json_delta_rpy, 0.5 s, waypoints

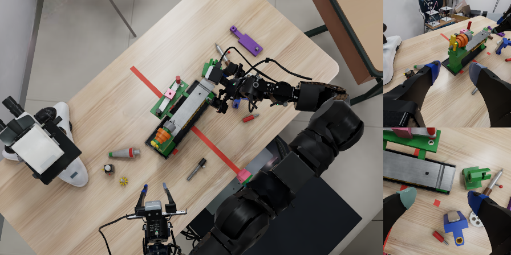R 328 -113 140, 56 16 -81, 36 -93 6, 80. L 219 238 220, 76 -61 -24, -63 -78 0, 44. Camera 67 239 1402, 17 -16 -97, -69 -72 0

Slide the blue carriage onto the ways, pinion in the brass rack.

{"right": {"position": {"x": -53.8, "y": -53.6, "z": -26.5}, "rotation": {"roll": -10.0, "pitch": 31.5, "yaw": 9.4}}, "left": {"rotation": {"roll": 0.1, "pitch": 0.0, "yaw": 0.0}}}
